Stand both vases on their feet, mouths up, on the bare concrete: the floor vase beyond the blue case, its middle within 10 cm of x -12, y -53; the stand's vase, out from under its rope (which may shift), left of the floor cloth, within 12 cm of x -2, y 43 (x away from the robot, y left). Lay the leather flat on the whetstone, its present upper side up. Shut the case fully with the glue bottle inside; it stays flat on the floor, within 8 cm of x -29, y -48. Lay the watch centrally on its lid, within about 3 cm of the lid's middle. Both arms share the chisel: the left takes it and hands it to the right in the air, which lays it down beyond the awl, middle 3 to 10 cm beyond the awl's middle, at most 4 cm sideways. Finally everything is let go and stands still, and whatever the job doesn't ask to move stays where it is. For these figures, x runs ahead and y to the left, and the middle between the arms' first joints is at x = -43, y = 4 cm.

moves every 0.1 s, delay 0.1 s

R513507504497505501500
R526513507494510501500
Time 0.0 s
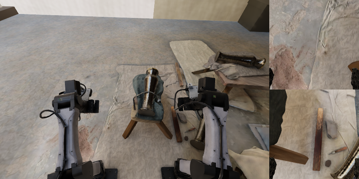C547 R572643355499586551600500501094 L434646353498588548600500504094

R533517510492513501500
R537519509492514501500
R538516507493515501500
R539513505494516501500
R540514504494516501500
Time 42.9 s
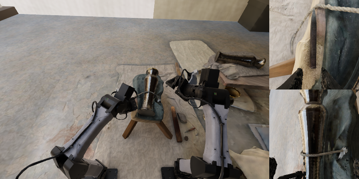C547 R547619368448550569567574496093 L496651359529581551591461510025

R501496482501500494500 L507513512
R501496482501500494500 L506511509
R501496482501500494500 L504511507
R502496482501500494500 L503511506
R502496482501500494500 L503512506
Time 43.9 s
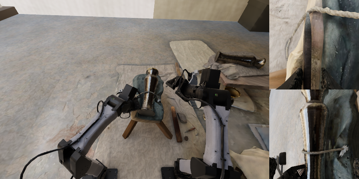C547 R547618366448550569567574496093 L499657364530580553591460510025

R503500488500500495500 L499508500
R503500489500500495500 L499508500
R502500489500500495500 L499508500
R502500489501500495500 L498508500
R503500489501500495500 L499508500
R503500489501500495500 L499508500
R503500489500500495500 L498508500
R502500489501500495500 L498508500
R503500489501500495500 L499508500
R503500489500500495500 L499508500
R503500489500500495500 L498508500
R503500489501500495460 L498508500499501501475
R503500489501500495460 L499508500499501501475
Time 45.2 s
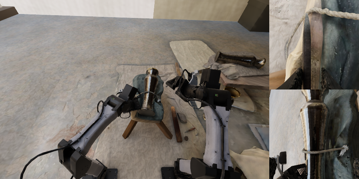C547 R547618366448550569567574496084 L499657365530579553591460510017

R503500489501500495469 L499507500499501501491
R503500489501500495489 L498507499498501501491
R502500489501500495494 L498507499498501501491
R502501490500500495500 L498507499
R502502494499500496500 L498507499
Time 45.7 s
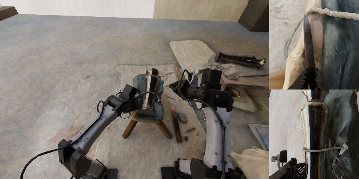C547 R547617364448550570568574498044 L499657365530579553591459510010

R503504497499500497500 L498507499
R503503498499500497500 L498507499
R503503499499500497500 L498507499
R503503499499500497500 L497492497
R503502499 L496477493499502501491
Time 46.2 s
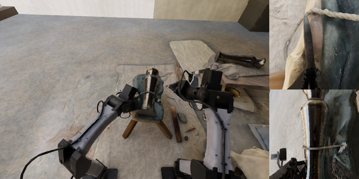C547 R547617363449551569568573498044 L499657365530579553591459509010

R503502500 L495465491499503501491
R503502500 L497452490501505498491
R503502500 L498447488502507495491
R503502500 L499451487501508495491
R503502500 L503454488501512493491
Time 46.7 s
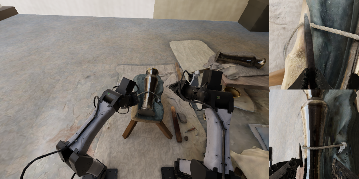C547 R547617363449551569569573498044 L498644365533577554590457507010

R503503500 L507454490502515492491
R503503500 L508461490502515492491
R503503501 L520464492505517491491
R503503501 L531467494507519489491
R503503501 L528474495505516491491
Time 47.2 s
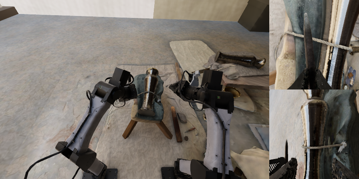C547 R547617363449551569569572498044 L500630365546572553586450494010

R502503501 L536477497507515490491
R502503501 L543476499509515489491
R502503501 L548475500511515488491
R502503501 L555478499511516487491
R502503501 L556481499511514487491
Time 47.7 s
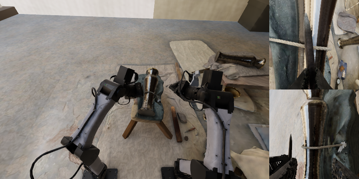C547 R547617363449551569569572498044 L511628367557566548581444481010

R502502501 L553484498510513488491
R501502501 L542484497508510490491
R501501501 L536485497507508490491
R501502502 L532485495506507491491
R500502502 L531486493505507491491
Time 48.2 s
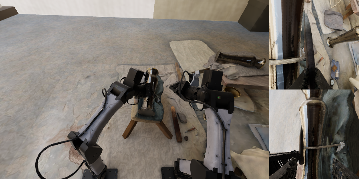C547 R548617363450552569570571498044 L525629368566559546575441469010

R501502502 L529485492504506491491
R501502502 L526487493503505492491
R500502502 L523487493503505492491
R500502502 L522487494503505492491
R500502502 L520488494502504493491
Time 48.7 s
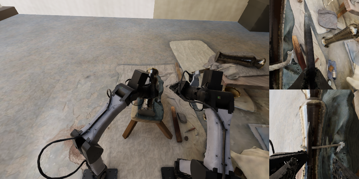C547 R548617363450552569570571498044 L531629367570556545571440464010

R500502502 L521487493502504492491
R500502502 L521487493502504493491
R500502502 L517486493502504493491
R500502502 L514485494502503493491
R500501502 L512485494502503494491
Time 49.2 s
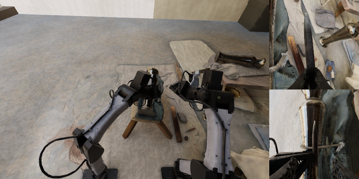C547 R548617363450552569570571497044 L534630367571555544570439462010

L511485493502503494491
L511485493502503494491
L511485493502503494491
L511485493501503494491
L511485493501503494491
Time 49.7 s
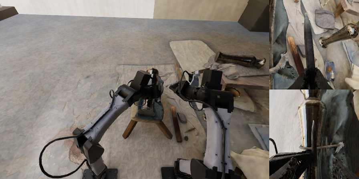C547 R548617363450552569570571497044 L534630368571554544570439462010

L510485493501503494491
L511485493502503494491
L511485493502503494491
L511485493502503494491
L510485493501503494491
R493507511 L510485492501503494491
R488512519 L509486493501503495491
R488513522 L508487494501503495491
R489515525 L507487494501503496491
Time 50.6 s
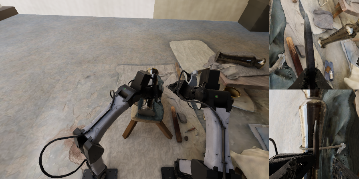C547 R546619365450553568571570498044 L535630367572553544569438462010

R492513525501503501500 L507487494501502496491
R491512523501503501500 L507487494501502496491
R492510521501503502500 L507487495501502496491
R495507517501502502500 L507487495502502496491
R496507515 L506487495502502496491
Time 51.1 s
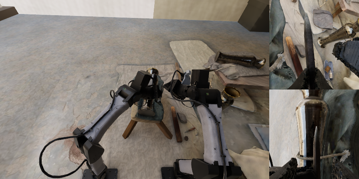C547 R542623371450553568571570497044 L536630367572553544569438462010

R495507514 L506487495501502496491
R494508513 L506487495501502496491
R493509513 L506487495501502496491
R494510513 L506487495501502496491
R495509512 L506487495501502496491
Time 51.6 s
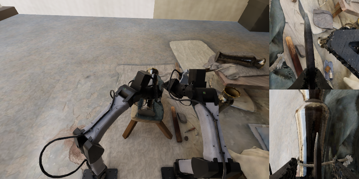C547 R540624374450553569571570497044 L536630367572553544569438461010

R496508510 L506487495501502496491
R497506508 L506487496502502496491
R497505507 L505488497502502496491
R497505506 L503490499502501497491
R497505506 L501492499
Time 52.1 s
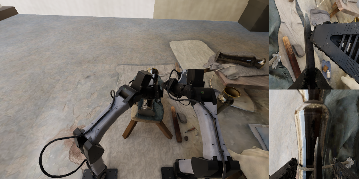C547 R540625375451553569571570497044 L537628366574552542567437460010

R497505506 L501493500
R497505506 L501493500
R497505506 L501493500
R497505505 L501493500
R498505505 L501493500
R499503503 L501493500
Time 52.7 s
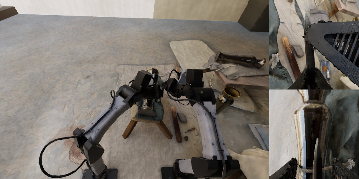C547 R539625376450553569571571497044 L537628366574551542566437460010

R499501502 L500495500
R499502502 L500498499
R499502501
R499502501
R499502501
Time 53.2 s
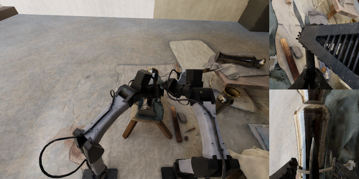C547 R539626376450552569570571497044 L537626366575550543566436459010

R499502501
R499502501
hold
hold
hold
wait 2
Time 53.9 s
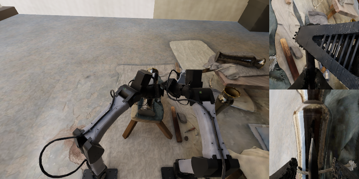C547 R539626377450552569570571497044 L537626366575550543565436459010

R500500500500500500460
R500500500500500500460
R500500500500500500477
R500499499500500500489
R500499499500500500489
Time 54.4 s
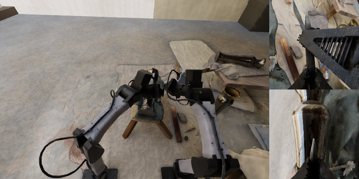C547 R539627377451553569570571496012 L537627366575550543565436460010

R500499499501500500489
hold
R499498499
R499496499 L499497499
R499496499 L499497499
R499496499 L499497499
R499495499 L499497499
R499496499 L499497499
R499495499 L499497499
R499496499 L499497499
R499495499 L499497499
R499495499 L499497499
R499495499 L499497499
R499495499 L499497499
R499495499 L499497499500500500525
R499496499 L499497499500500500525
R500496499 L499497499501500500520
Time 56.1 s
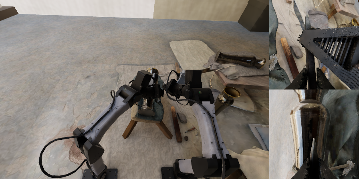C547 R539627377451553569570571496012 L537627366575551543566436460023

R500497498 L500496500
R500498498 L500496500
R500498498 L500497500
R500498498 L490491495
R500498498 L480485490
R500498497 L472480486
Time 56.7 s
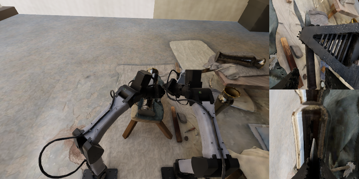C547 R539627377451552570570571496012 L537626365575550543565436460033

R500498497 L467482484
R514503498499501499490 L467489499496500501500
R529507498497503498490 L468495513493501500500
R540511497496503497490 L471498523491502499500
R534512496496502497490 L482508520491503500500
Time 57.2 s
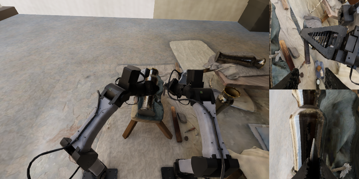C547 R544627378454552571571571494012 L525613362578544545561434457033

R529518497494501497490 L490519526489505500500
R528523498492502497490 L493526532487505499500
R533529499490504496490 L489524542487505498500
R529527499490504497490 L491521535488504498500
R528530498489505496490 L490520532489505497500
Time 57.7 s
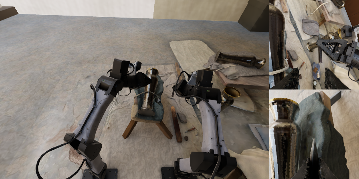C547 R557632379462558573572567484012 L518611372582541541556427460033

R531535497488507495490 L488520531489505496500
R537540497487510494490 L483521537489504495500
R531536497488509495490 L487523532489503496500
R531536496487509495490 L485528532487504496500
R533537496487510494490 L483529533487505495500
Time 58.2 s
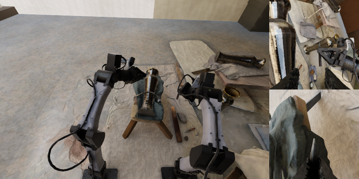C547 R567641381472566570573562470012 L512612383586537536549421463033

R537541495486512493490 L478530538487504494500
R539545493484513492490 L482544535482503497500
R539544493484513491490 L491553528479503499500
R537539493486513491490 L497554521478503500500
R538540491486514491490 L497544514482503500500
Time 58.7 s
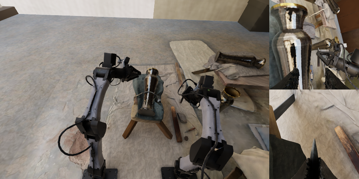C547 R578654380487577562572551452012 L506619394589535530543415470033

R539540489486515491490 L495532511487501500500
R538538490486514491490 L494523508490500500500
R539539488486515491490 L495520507492500500500
R539540487486515491490 L495521507492500501500
R538539485486515491490 L495521508492500501500
